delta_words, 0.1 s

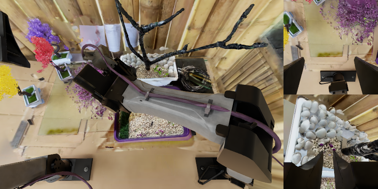R -43 397 291, 17 33 93, 76 -65 9, 17. L -348 243 206, -1 88 47, 100 1 0, 87. Camera 547, -1 91 42, 100 1 0

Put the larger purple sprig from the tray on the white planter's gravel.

R right 5 down 2 away 2 tipaway 0 close 17 L right 0 tipaway 0
